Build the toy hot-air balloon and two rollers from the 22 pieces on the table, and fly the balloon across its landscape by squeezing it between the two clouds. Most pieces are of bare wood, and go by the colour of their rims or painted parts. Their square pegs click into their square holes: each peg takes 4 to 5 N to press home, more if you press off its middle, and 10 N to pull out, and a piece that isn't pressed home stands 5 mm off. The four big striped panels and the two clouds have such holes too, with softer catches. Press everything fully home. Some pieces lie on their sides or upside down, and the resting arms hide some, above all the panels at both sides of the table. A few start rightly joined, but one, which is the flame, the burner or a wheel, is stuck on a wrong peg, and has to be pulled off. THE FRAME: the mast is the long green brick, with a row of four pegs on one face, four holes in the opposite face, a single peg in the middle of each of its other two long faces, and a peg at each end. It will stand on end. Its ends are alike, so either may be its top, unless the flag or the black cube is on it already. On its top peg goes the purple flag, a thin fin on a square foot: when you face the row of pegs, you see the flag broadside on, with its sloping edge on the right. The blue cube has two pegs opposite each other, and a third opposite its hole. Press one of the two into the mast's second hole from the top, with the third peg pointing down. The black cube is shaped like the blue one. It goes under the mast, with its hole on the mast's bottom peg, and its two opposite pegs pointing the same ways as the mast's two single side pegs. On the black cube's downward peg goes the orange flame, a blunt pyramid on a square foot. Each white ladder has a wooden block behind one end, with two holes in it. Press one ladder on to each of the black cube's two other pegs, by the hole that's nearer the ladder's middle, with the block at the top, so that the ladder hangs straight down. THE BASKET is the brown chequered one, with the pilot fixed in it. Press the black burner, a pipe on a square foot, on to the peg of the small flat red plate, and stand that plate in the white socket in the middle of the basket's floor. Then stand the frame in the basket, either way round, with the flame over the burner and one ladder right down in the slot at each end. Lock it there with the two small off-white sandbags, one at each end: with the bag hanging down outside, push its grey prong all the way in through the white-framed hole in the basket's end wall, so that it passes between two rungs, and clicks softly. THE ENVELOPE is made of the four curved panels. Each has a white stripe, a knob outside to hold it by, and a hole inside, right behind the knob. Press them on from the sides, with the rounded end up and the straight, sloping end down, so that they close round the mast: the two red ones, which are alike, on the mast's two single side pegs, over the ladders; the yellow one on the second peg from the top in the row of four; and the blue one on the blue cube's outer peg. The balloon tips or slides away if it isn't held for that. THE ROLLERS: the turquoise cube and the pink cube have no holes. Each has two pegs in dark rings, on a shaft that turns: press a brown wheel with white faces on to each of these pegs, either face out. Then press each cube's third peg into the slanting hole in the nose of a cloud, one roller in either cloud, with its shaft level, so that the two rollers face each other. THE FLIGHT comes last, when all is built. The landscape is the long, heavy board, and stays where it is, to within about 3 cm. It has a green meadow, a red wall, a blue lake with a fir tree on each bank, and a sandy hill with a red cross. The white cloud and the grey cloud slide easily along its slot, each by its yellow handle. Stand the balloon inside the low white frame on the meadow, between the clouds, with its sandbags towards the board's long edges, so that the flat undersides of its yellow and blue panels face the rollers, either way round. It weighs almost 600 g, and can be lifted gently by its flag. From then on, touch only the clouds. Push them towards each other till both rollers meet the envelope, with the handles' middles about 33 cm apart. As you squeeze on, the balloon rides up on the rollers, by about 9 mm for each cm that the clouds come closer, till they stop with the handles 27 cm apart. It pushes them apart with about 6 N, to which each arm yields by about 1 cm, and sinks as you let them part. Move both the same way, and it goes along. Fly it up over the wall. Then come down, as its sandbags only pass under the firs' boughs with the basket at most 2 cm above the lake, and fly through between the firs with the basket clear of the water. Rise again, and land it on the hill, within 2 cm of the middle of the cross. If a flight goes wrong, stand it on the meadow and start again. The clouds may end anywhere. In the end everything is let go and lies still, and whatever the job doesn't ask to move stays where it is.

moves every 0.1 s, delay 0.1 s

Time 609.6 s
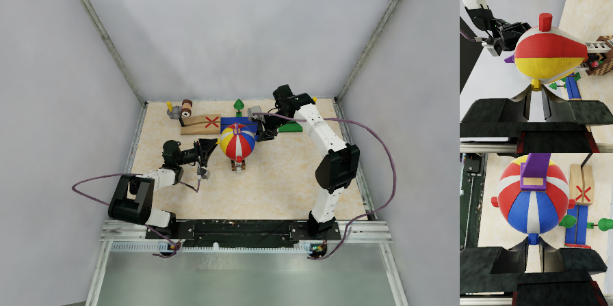C561 R521690375425566494491498600022 L483690370598500521501600496022

L500500498
L500500498
L500500498
L500500498
L500500498
R501499499500499500540 L499500498501500500540
R501499499500499500540 L499500498501500500540
R501499499500500500537 L498501498501500500537
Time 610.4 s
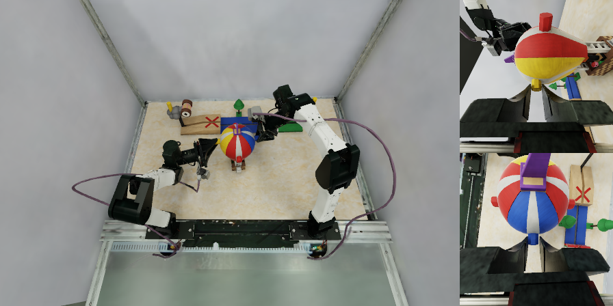C561 R521690375425566494489497599058 L483690370598500521501600496058

R502498499 L498500498
R503498499 L497501498
R503496500 L496501498
R507495500 L492501497
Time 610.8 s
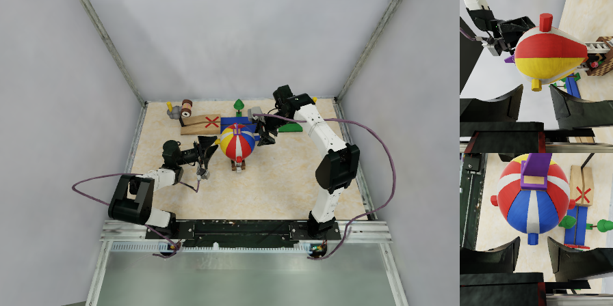C561 R521690375425566494489497599061 L483690370598500521501600496061

R510494500 L489501496
R517491499 L482501495
R521489499 L479501492
R518487498 L481501491
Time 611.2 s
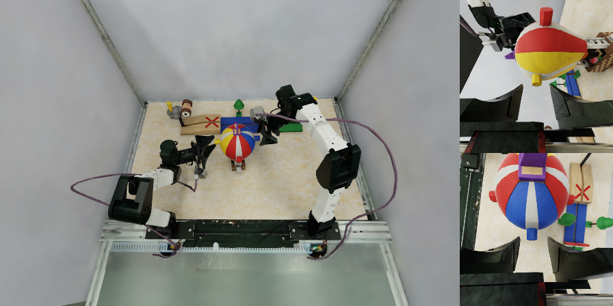C561 R525691376426567495490497599061 L478690371597500522501600497061

R515484498 L485503489
R511484498 L488505488
R509485497 L489506489
R509486498 L489506490
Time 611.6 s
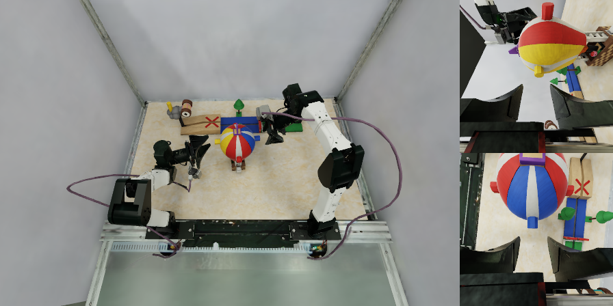C561 R530689376426568495490496599061 L474689370598499522501600498061

R508487498 L491506490
R507488498 L491507491
R507489499498500502500 L491507491
R505491499497500502500 L493506492
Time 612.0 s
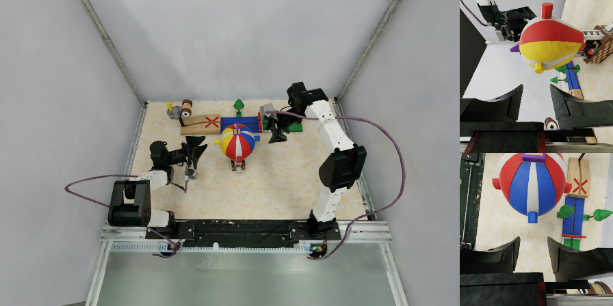C561 R533687376426568496490495599061 L471689369598499521502600498061

R502492499497500502500 L496506492
R500494499497500502500 L498507492
R498496499496500502500 L499508493
R498496499496500501500 L499508494
